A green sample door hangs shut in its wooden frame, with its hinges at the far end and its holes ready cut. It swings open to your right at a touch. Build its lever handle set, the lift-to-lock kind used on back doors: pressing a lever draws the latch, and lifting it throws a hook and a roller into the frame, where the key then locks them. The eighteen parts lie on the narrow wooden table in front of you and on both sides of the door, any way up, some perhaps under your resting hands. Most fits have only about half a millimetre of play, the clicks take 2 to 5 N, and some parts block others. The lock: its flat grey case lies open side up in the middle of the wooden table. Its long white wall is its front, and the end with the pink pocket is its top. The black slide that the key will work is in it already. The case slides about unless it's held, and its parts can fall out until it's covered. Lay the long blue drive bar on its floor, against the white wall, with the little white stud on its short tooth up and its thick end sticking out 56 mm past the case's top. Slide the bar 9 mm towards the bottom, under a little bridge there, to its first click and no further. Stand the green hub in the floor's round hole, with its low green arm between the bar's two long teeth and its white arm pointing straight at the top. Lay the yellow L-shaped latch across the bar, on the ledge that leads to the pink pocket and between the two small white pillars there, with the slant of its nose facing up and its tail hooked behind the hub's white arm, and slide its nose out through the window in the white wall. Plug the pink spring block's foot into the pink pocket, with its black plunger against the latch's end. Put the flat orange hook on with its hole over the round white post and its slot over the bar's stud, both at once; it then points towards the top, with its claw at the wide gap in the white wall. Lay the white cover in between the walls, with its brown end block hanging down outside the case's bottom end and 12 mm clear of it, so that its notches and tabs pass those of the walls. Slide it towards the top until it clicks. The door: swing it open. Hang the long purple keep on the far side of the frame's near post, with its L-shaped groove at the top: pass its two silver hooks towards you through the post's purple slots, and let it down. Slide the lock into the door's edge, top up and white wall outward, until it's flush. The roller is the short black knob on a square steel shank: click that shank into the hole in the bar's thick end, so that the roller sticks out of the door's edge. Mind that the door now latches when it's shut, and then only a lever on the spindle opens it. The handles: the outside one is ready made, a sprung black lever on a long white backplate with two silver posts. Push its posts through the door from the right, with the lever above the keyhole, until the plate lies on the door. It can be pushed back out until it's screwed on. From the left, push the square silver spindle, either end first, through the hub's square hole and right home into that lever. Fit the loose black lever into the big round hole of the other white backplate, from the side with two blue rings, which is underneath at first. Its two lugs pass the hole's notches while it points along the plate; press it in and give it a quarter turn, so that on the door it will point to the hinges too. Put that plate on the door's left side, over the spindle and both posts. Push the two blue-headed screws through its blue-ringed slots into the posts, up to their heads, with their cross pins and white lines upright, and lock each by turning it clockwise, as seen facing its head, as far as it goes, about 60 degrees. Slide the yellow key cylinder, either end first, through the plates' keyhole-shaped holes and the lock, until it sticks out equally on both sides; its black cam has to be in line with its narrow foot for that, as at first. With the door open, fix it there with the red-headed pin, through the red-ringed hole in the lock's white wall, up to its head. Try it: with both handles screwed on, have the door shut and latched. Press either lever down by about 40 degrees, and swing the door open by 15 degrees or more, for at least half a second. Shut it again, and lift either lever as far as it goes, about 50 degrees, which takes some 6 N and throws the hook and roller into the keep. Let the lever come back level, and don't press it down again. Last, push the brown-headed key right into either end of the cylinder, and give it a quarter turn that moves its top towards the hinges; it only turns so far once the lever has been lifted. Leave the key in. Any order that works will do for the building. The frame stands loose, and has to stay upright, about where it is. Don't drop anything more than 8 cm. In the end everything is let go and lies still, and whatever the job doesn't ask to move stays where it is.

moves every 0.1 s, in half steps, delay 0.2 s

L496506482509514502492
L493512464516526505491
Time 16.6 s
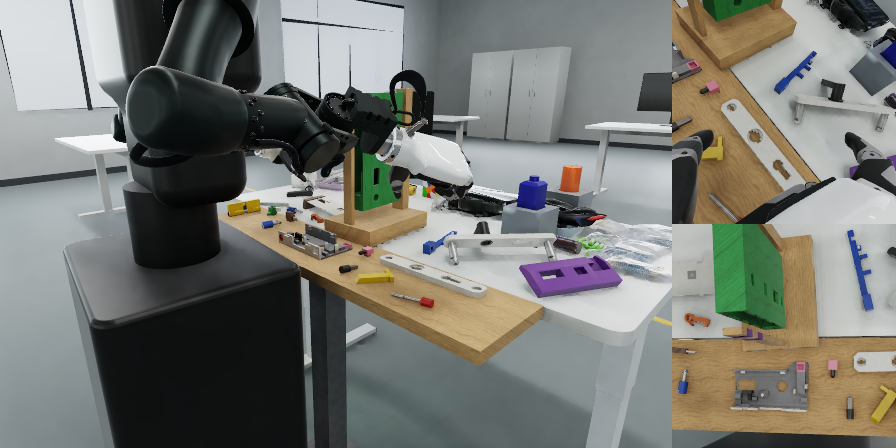C517 R543540431515570570597476503105e471506344 L485556555576558470548481586105e382522504

L488520457519532508488
L489520456521532509493
L489520456521532509489
L489518453519532508493
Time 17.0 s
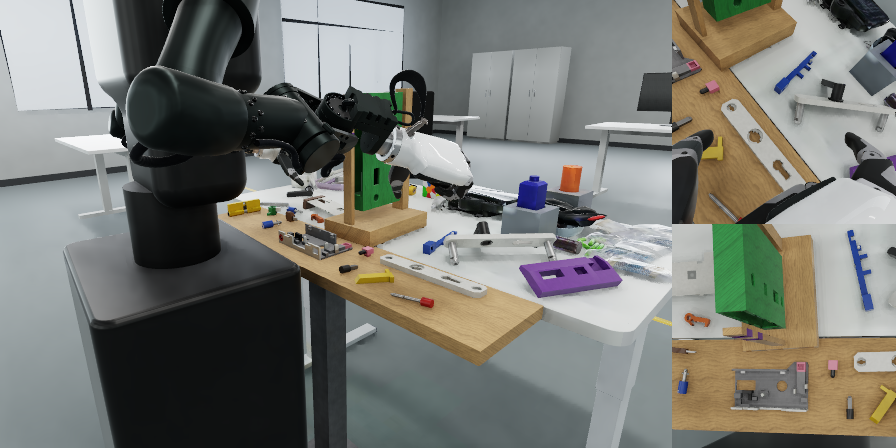C517 R543540431515570570597476503105e471506344 L484557548568564464563473573092e379520507

L488518457519532508489
L488518457521532506493
L491518457521532506489
L493516457521532506493
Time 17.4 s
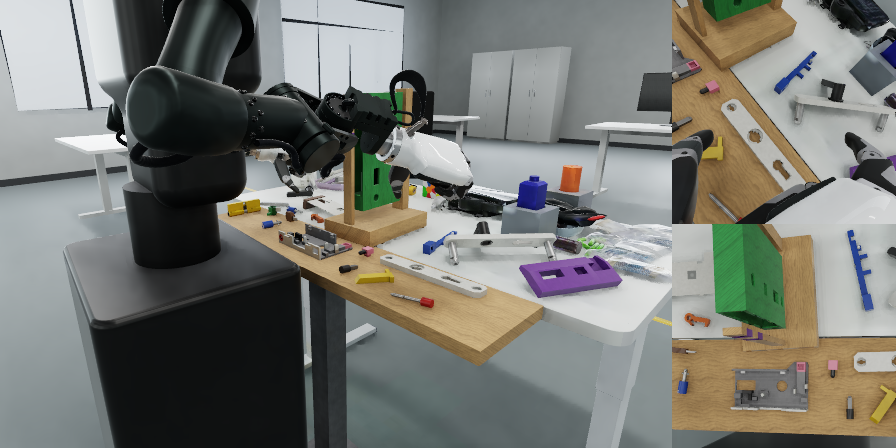C517 R543540431515570570597476503105e471506344 L482561539556573460579468552076e377517511

L493514457521532506489
L493514457521532506493
L493512457521534506489e499472543
L493512457521534506493e503468548
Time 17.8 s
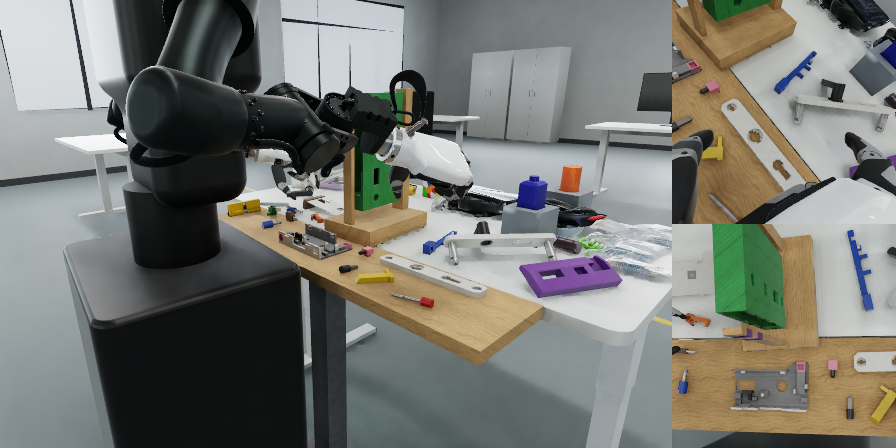C517 R543540431515570570597476503105e471506344 L480565530543581460590466527059e376514515

L492512458522534507489
L493512457521532506493
L495512455519532505490
L493512454521534506493e518472542
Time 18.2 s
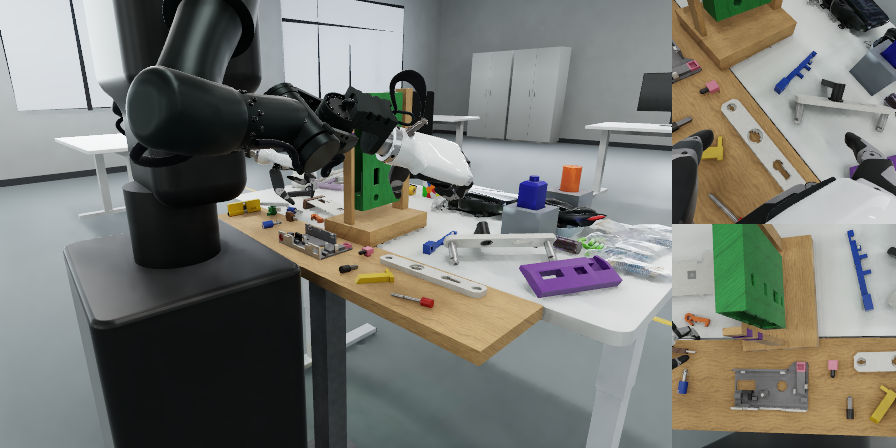C517 R543540431515570570597476503105e471506344 L478568521529589464595469500042e376509522

L495512455521534506494e523468549
L495512458521534506500
L495512458521532506500
L495510455521532506500
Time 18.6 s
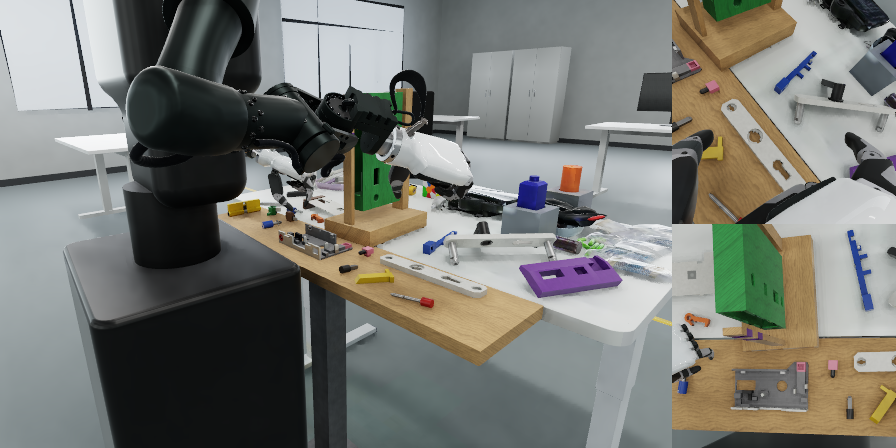C517 R543540431515570570597476503105e471506344 L476571512517594472593475473030e380505529

L495510455522534505500e550458552
L495512458522534505500
L497504478513520503500
L499504479512518501500
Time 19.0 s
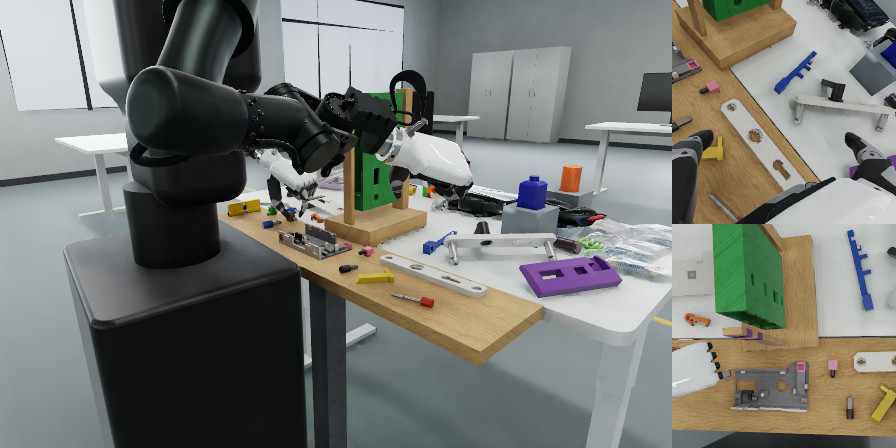C517 R543540431515570570597476503105e471506344 L474574502508598483585485450030e387501535

L497508478515520504500e549472526
L498506473515522504500
L503500487507512501500
L501502488506510499500
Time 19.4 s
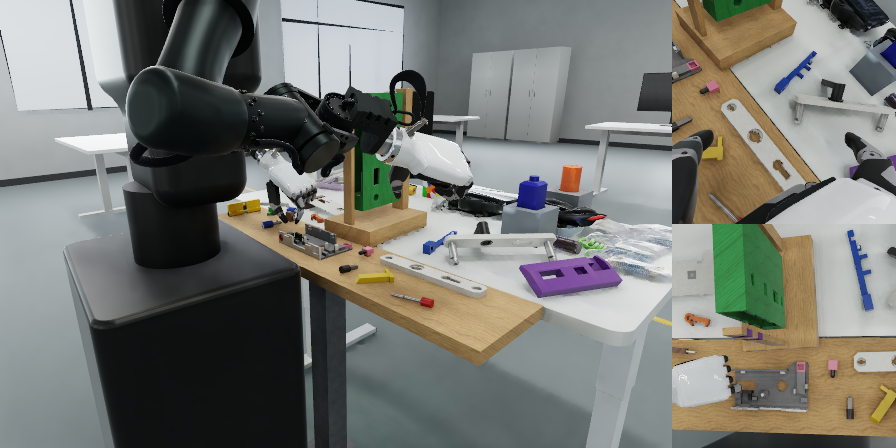C517 R543540431515570570597476503105e471506344 L473576497503600491577492437030e395496540

L500504487507510501500e534482512
L501502486507512501500e537482511
L503500487506510502500
L501502486506510502500
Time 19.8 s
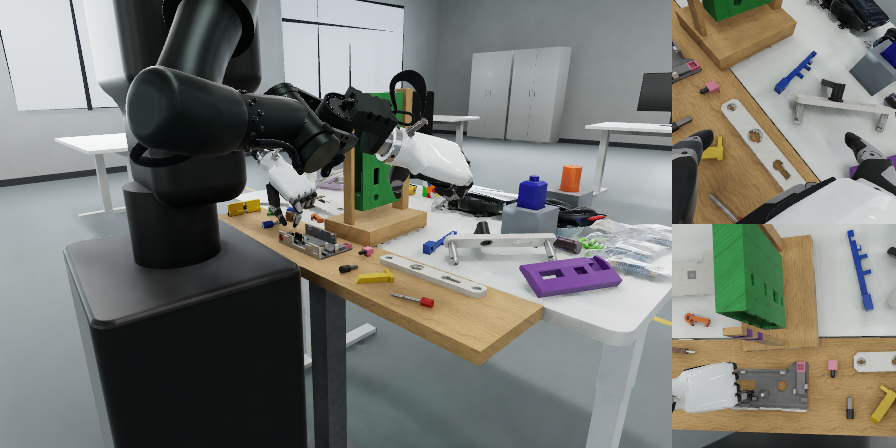C517 R543540431515570570597476503105e471506344 L473577494501600496572496431030e401493542

L500502484506510502500
L499502489504508501500e535480507
L502500494e529480508
hold
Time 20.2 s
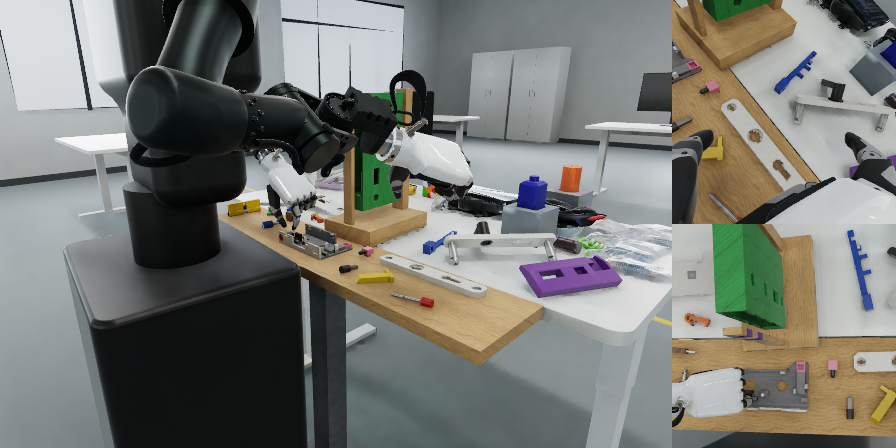C517 R543540431515570570597476503105e471506344 L472577492499600500568500427030e405492543

hold
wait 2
Le523480506
Le545462510
Le558454507
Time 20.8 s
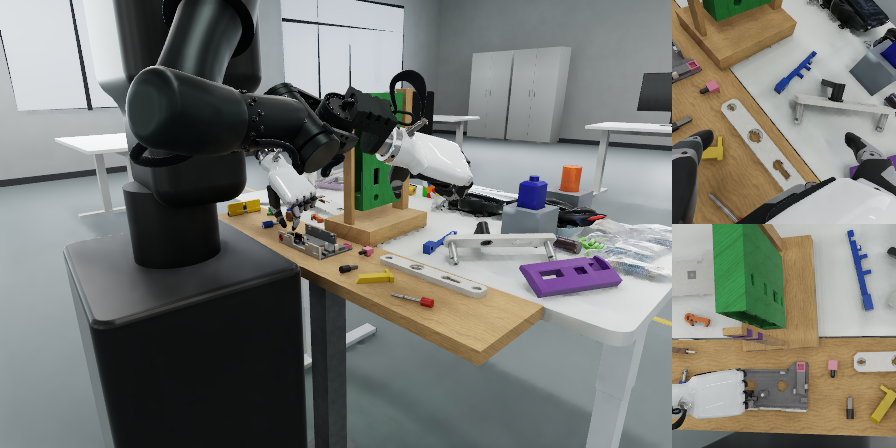C517 R543540431515570570597476503105e471506344 L473577491500600500567500426029e410489544

Le562452503
L503498505e568450498
L507496511e573446491
L502498514e571448487
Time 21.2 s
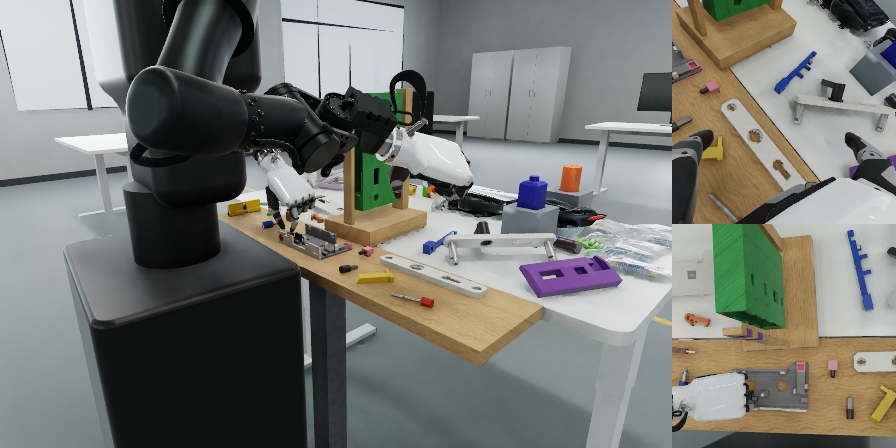C517 R543540431515570570597476503105e471506344 L472577490499600499566500425029e418483545

L502500517
L500500516
L501500511
L499500507
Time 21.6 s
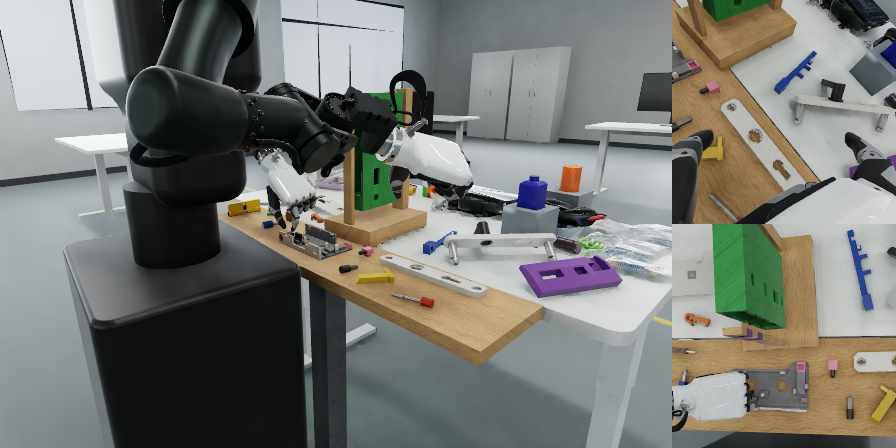C517 R543540431515570570597476503105e471506344 L472577490500600500566500425029e426478544

L498500506
L498500503
hold
hold
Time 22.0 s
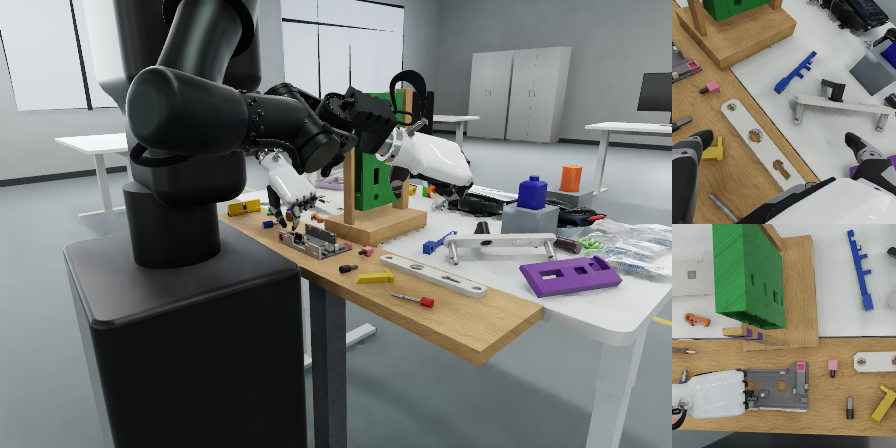C517 R543540431515570570597476503105e471506344 L473577491500600500567500426029e428476543

hold
hold
L502506501
L504512501
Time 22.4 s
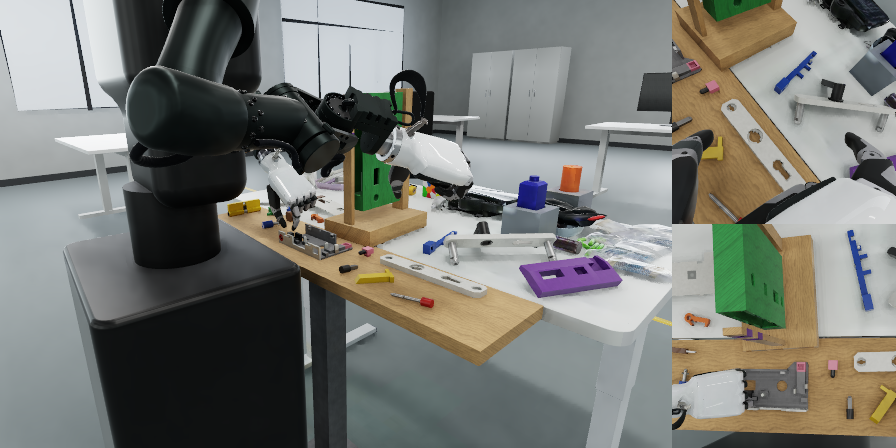C517 R543540431515570570597476503105e471506344 L472577491500600500567500426029e429476543

L502514501
L498514499
L501516498
L501514498
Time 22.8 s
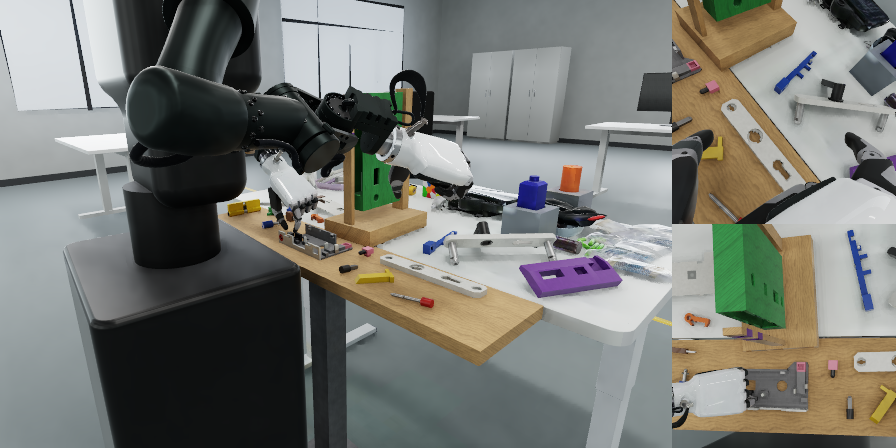C517 R543540431515570570597476503105e471506344 L473579491500600501567500426029e429477542

L500512500
L497514500
L497510500
L497504500e508498496
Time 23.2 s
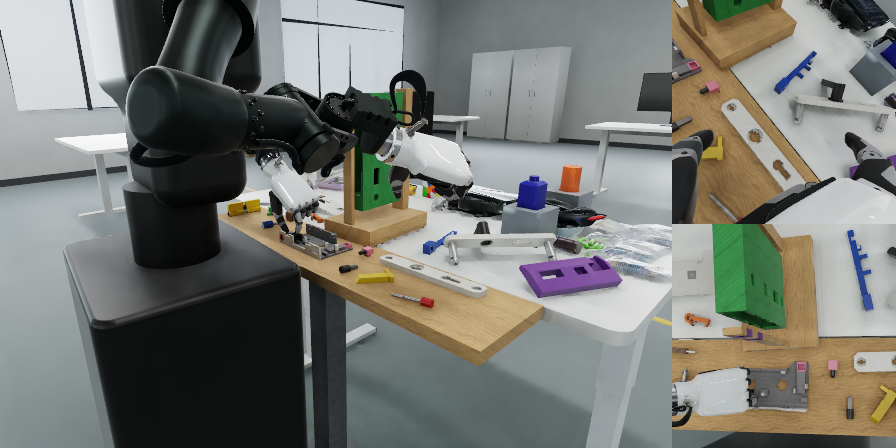C517 R543540431515570570597476503105e471506344 L474581491500600500567500426029e430479542

Le508496496
hold
hold
hold
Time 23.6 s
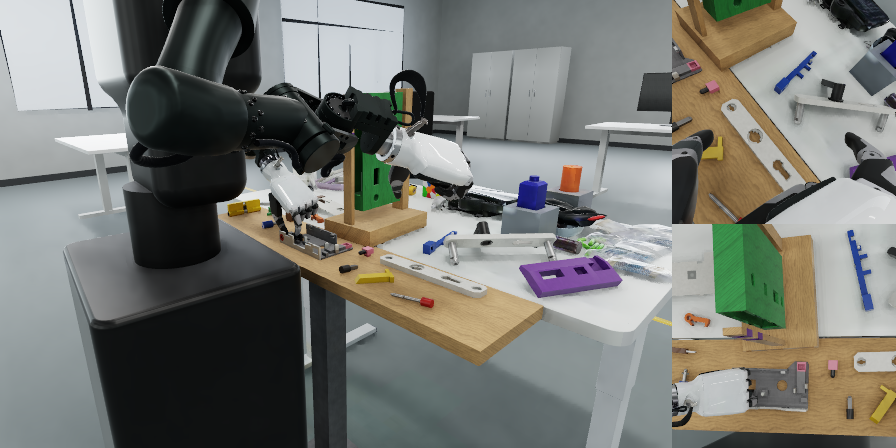C517 R543540431515570570597476503105e471506344 L473582491500600500567500426029e431479541

L500502500501500498474
L500502500501500498474
L498502499500500500492
L497500498500500500492
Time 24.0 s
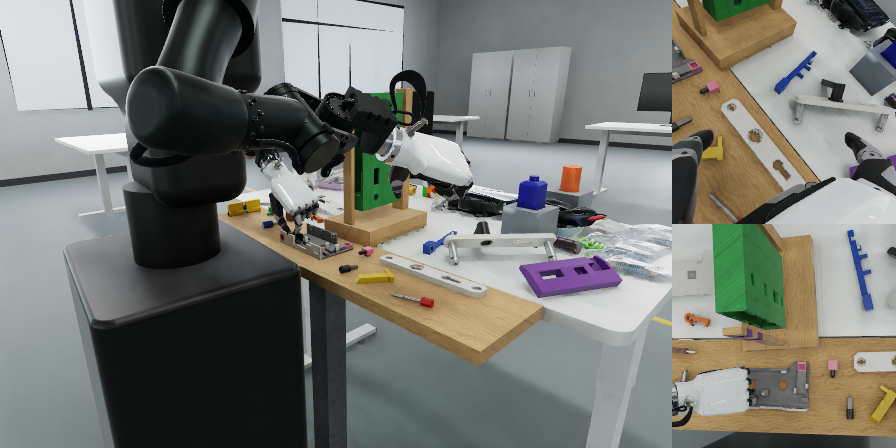C517 R543540431515570570597476503105e471506344 L474582491501600501567500426014e431479541

L497500498500500500492
hold
hold
hold
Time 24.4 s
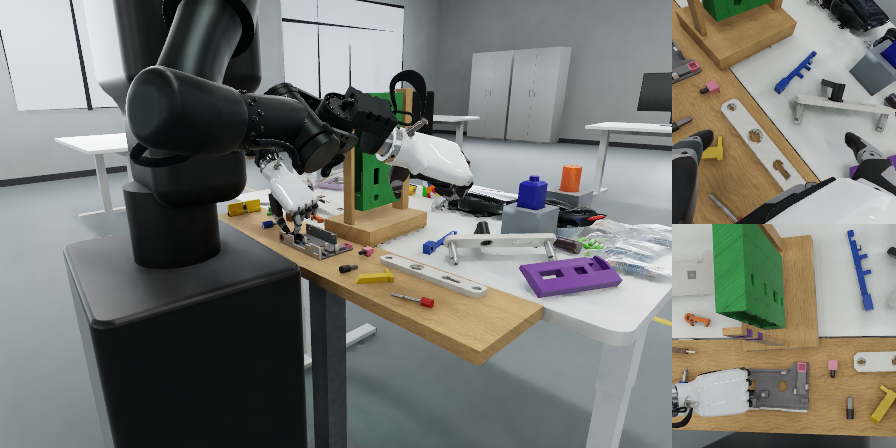C517 R543540431515570570597476503105e471506344 L473582491500600501567500426014e432479541

hold
L507500498500516500492
L513498493500530500492
L519498492501536498491
L521498493501536498491
L525498494501536498491
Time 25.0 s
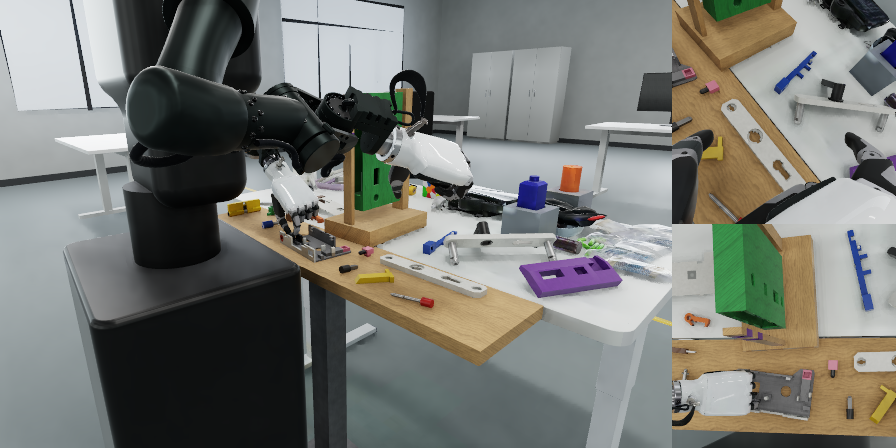C517 R543540431515570570597476503105e471506344 L474582490500600500556500417014e434478540

L526498493502534497491
L526498493502532497491
L523498490501528498491
L521498493501522498491
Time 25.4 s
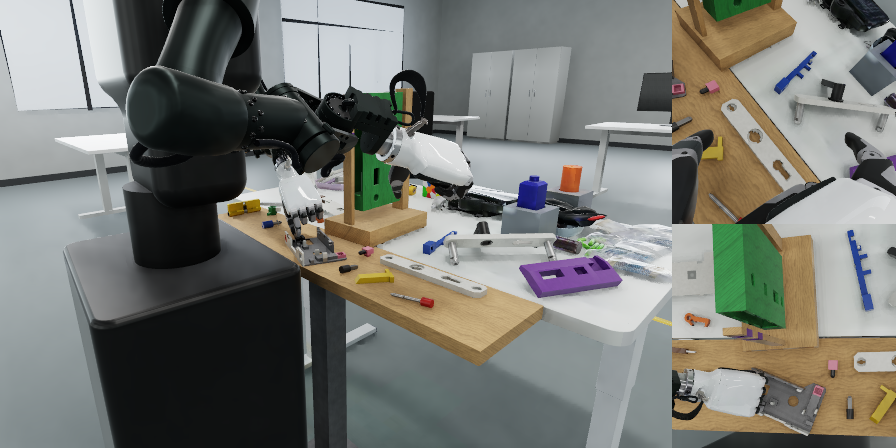C517 R543540431515570570597476503105e471506344 L478582487501600500534500406014e440478536

L518498494501518498491
L518500494500518500491
L518500494500518500491
L518500494501516498491e505516491
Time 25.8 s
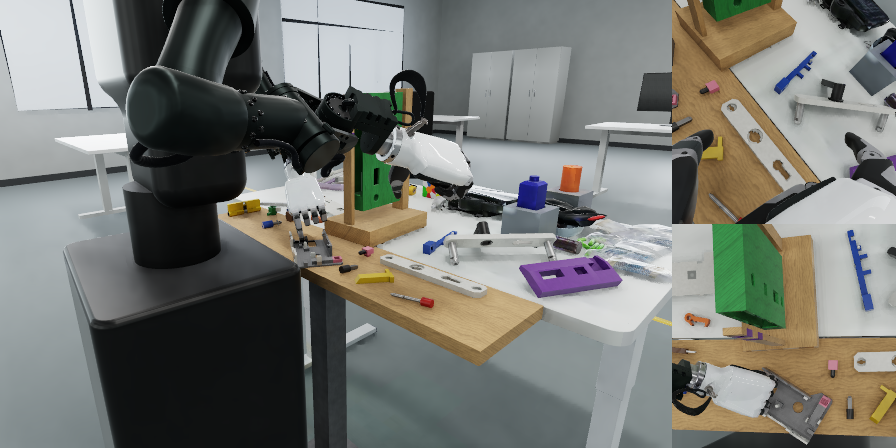C517 R543540431515570570597476503105e471506344 L480582486501600500518500402014e444479533

L511500496501510498491e496516499
L505500497
hold
hold
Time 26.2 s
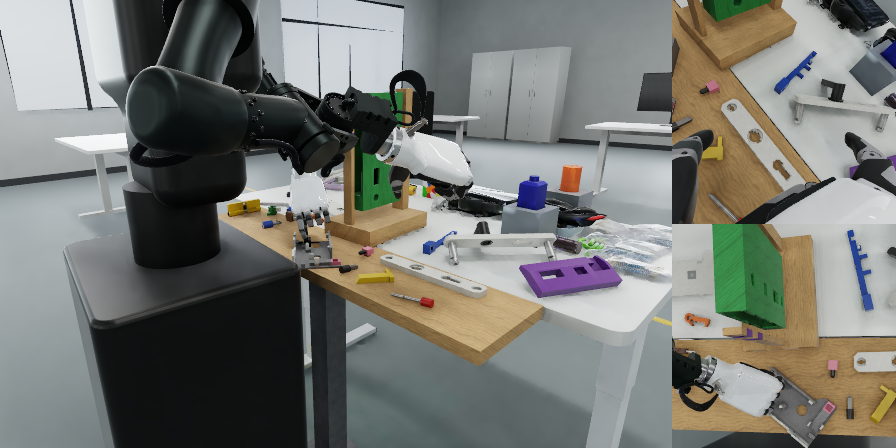C517 R543540431515570570597476503105e471506344 L483582484501600501508501400014e445481531

hold
L502500501500500500518
L502500501500500500518
L502500501500500500513
L500500500500500500505
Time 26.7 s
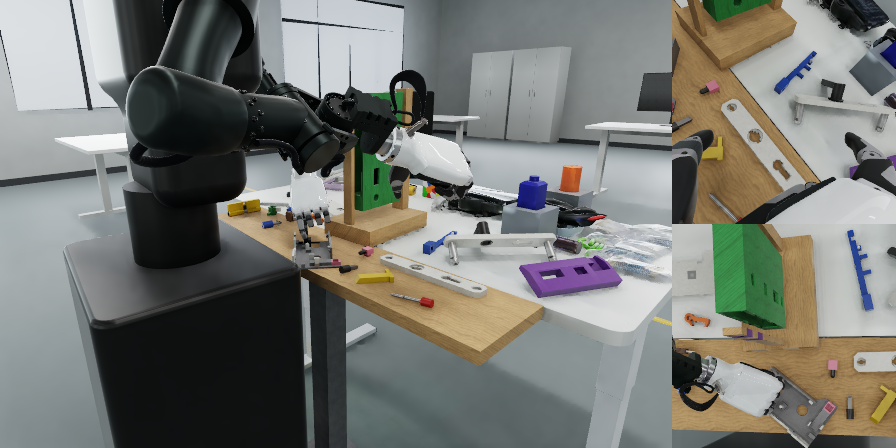C517 R543540431515570570597476503105e472506344 L483582485501600501508501400017e445481531

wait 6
R504518521493488499489 L500488500
R508538542483476499489 L498478499
R515540552480470497484 L506456499498496499540
R519536553482470496490e552528538 L508440496496494499540
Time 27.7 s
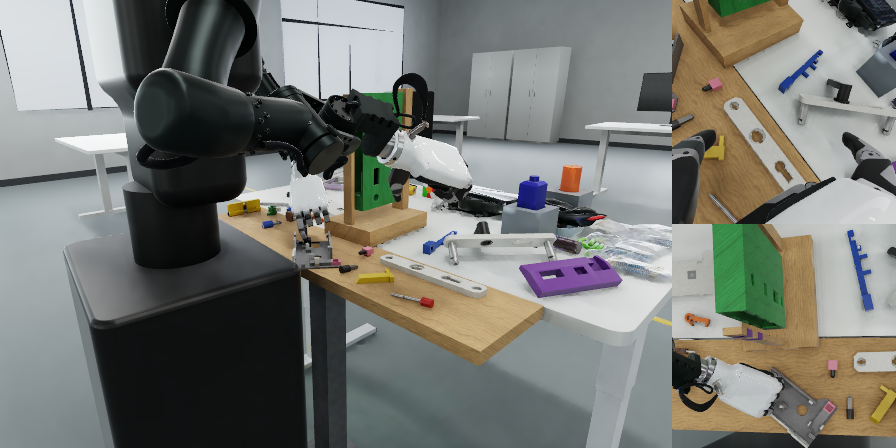C517 R543544434511573567597477509098e474507345 L482581484501600500508500400020e444480531

R519536553482472496485e548528543 L511438489490484500540
R517540556483472499490 L513446480485474503538
R518538558482472496485 L507462475484468508527
R522536556482472496490 L501472476484468508512e467506522
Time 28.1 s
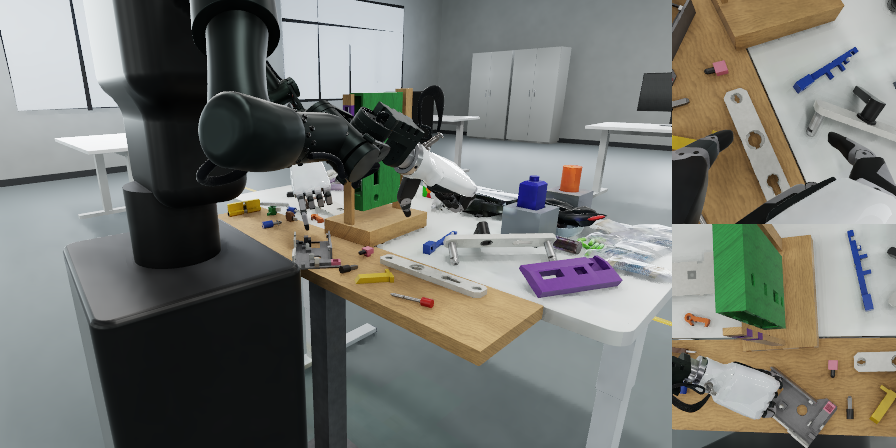C517 R545553444498582557592480532076e485511352 L484570482500600495517495402073e442474535

R519536556482472496485 L493486474485468509505e467516520
R519534556482472496490 L488498473486466512500
R518534558482470496493 L484506469487468513500
R520534559482470496500 L482510468489468514500
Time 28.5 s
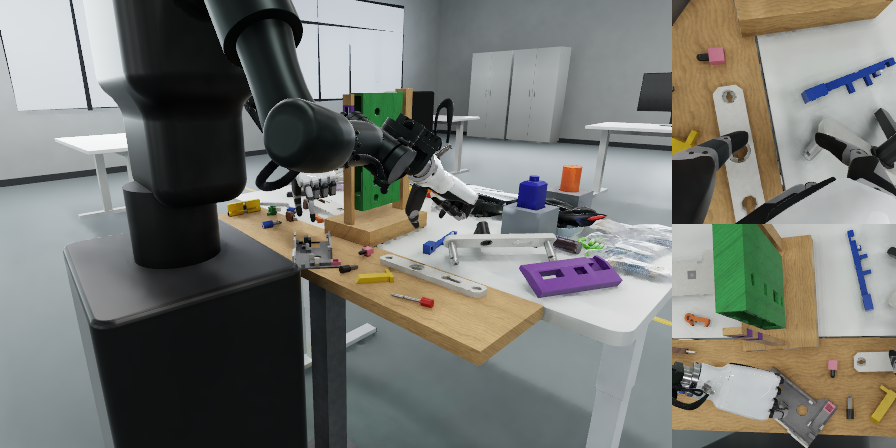C517 R547562454488589544583485553053e497513361 L484566477497599484541486410089e437475539

R520534559481472498500 L482512465490468513500
R520534559481472498500 L486512463490466513500
R520532562482472496500 L492508465490466513500
R519534563484472498500 L498506468490466510500
